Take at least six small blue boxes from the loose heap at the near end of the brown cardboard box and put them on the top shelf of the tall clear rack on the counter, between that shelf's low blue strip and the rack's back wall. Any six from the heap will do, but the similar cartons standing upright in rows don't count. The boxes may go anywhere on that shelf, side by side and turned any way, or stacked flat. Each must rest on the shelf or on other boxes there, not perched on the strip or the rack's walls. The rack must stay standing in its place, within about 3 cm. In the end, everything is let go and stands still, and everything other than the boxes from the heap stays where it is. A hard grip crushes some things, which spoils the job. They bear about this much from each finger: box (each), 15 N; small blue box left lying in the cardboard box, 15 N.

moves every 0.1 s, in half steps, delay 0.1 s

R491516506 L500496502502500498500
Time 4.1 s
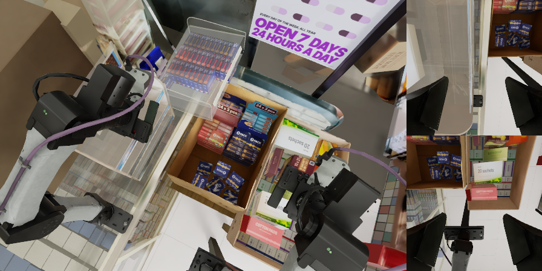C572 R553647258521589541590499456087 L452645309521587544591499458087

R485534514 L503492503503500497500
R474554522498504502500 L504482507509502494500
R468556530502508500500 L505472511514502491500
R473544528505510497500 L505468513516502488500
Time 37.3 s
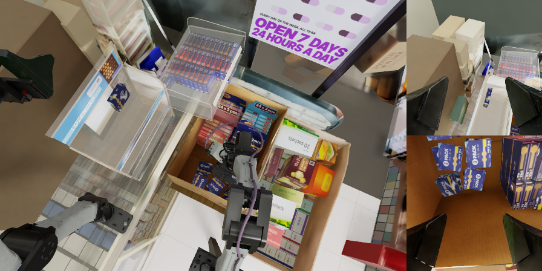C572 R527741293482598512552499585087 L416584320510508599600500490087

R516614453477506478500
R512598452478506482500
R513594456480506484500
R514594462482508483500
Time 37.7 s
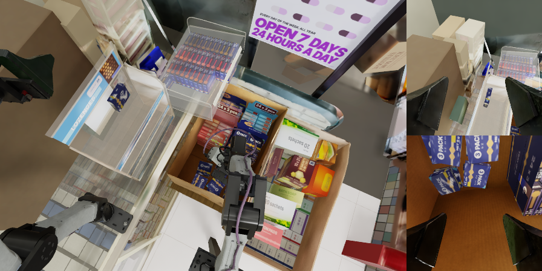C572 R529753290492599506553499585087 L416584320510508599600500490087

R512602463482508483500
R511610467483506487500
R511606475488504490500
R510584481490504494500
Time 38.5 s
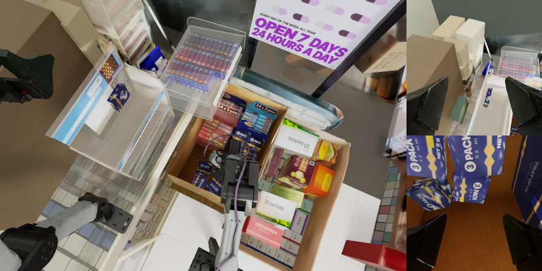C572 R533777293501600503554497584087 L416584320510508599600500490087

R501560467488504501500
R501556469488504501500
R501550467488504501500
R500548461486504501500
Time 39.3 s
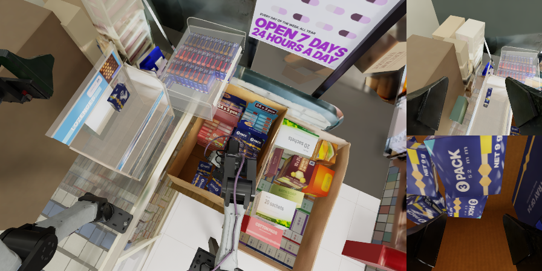C572 R533785294501600502554498584087 L416584320510508599600500490087

R501538467490504500500
R501534467490504500500
R501530467490504500500
R501528467490504500500
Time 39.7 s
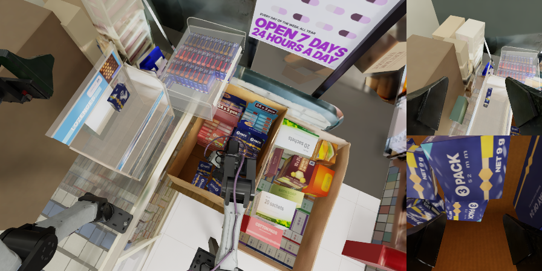C572 R533787294501600502554498584087 L416584320510508599600500490087

R501526467490504500500
R503526467490504500500
R501526467490504500500
R501522467490504500500
R498516470492504500500
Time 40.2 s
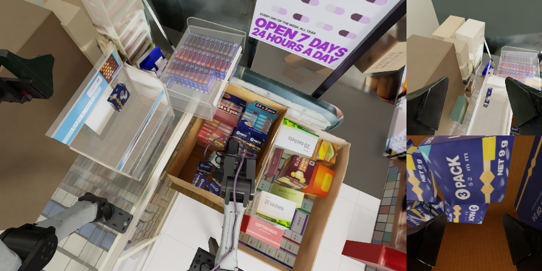C572 R533788293501600501554499584087 L416584320510508599600500490087

R499508478494502501500
R499504484
R499502486
R499502486
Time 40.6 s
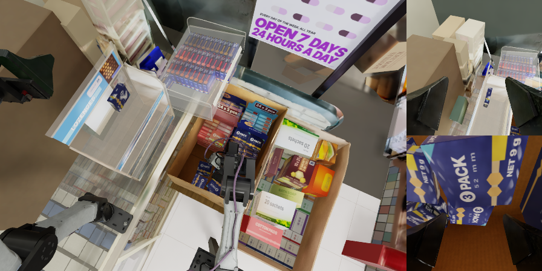C572 R533790292501600499555500584087 L416584320510508599600500490087

R499502486
R499502488
R499500494
hold
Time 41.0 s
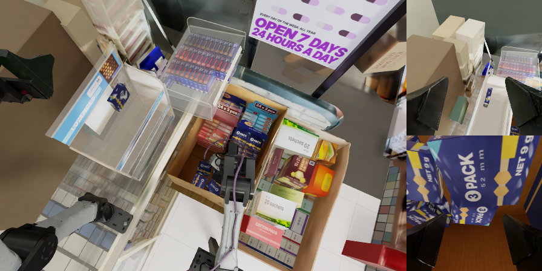C572 R533790290501600498555501584087 L416584320510508599600500490087

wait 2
R504502501500504500500
R508504500500506500500
R506514501
R505520503
R501520506
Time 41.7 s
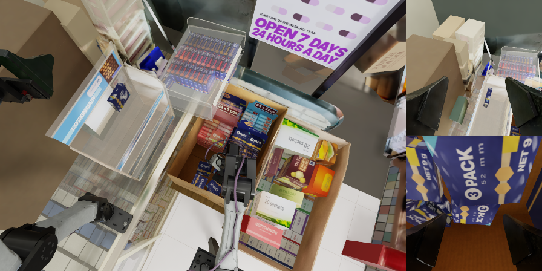C572 R533791288501600496556503583087 L416584320510508599600500490087

R501516514
R503512522
R504512526506502499500
R503514522
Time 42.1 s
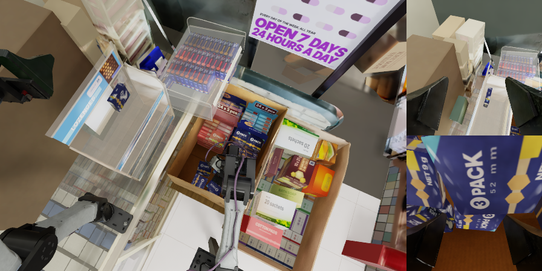C572 R533794288500600495556504583087 L416584320510508599600500490087

R501516514
R501510514
R502506518
R503502522506500499500
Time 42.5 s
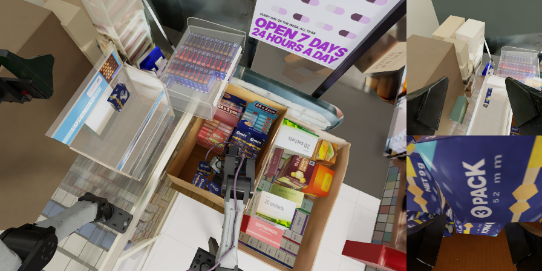C572 R533796287500600494557505582087 L416584320510508599600500490087

R503500524508500498500
R503500522508500498500
R503500522506500499500
R502500518
R501500514
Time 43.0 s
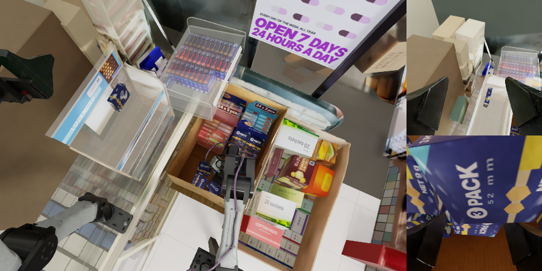C572 R533796289501600497557502582087 L416584320510508599600500490087

R499500504
hold
hold
R498502498500500500495
R498500500500500500495
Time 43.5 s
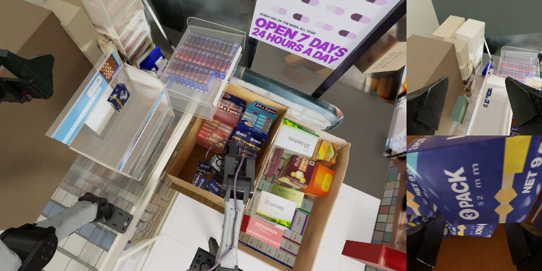C572 R534796290501600497557502582086 L416584320510508599600500490087

R498500500500500500494
R498500500500500500494
R500500500500500500494
R500500500500500500494
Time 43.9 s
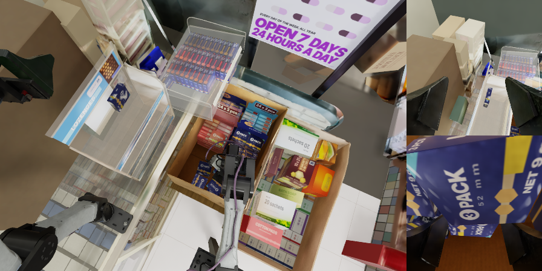C572 R534796290501600497557502582078 L416584320510508599600500490087

R500500500500500500494
R498500500500500500494
R500500500500500500494
R500500500500500500494
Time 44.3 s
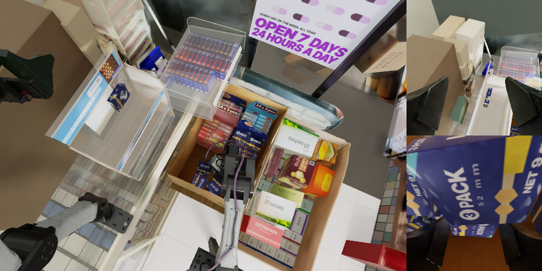C572 R533796290501600497557502582070 L416584320510508599600500490087

R500500500500500500494
R500500500500500500495
R500500500500500500495
R500500500500500500507
hold
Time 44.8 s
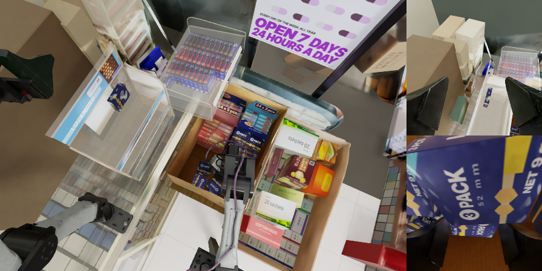C572 R533796290501600497557502582069 L416584320510508599600500490087

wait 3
R502498502
R503494505
R506490509
R507466513
R510444510
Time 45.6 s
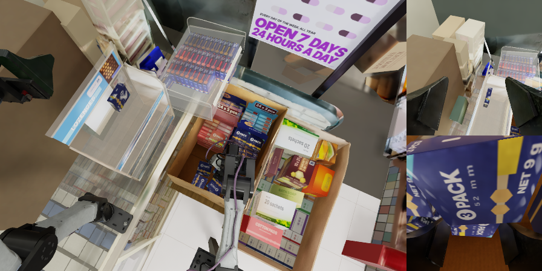C572 R534796291501600498557501582069 L416584320510508599600500490087

R507404503
R504364499
R503328505502498502500
R501314516
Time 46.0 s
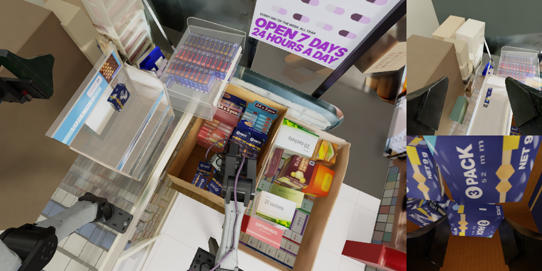C572 R534784290501600497557502582069 L416584320510508599600500490087

R491318514509498512500
R480326504509496523500
R466334493512492534500
R457336489513490542500
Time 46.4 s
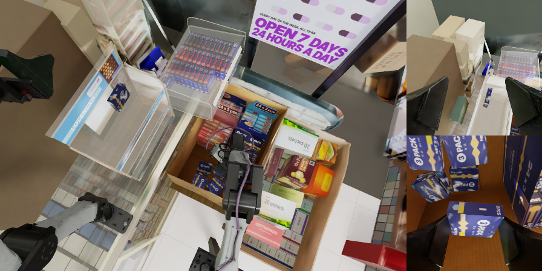C572 R533758296496600506557497582069 L416584320510508599600500490087

R448336487518488545500
R440336487518486547500
R432338480521486549500
R430338478521486551500
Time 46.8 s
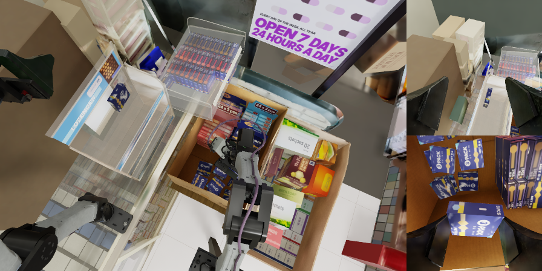C572 R528738297480597516556498583069 L416584320510508599600500490087

R427340473522486553500
R424338471524484552500
R418338473526484552500
R413334476528484551500
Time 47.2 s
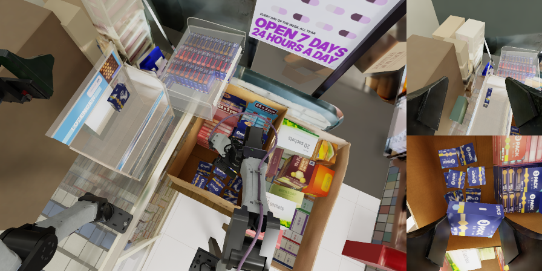C572 R519714296457586527553500585069 L416584320510508599600500490087

R432374480521488540500
R431370484523488540500
R424362488525490542500
R411340487531490547500
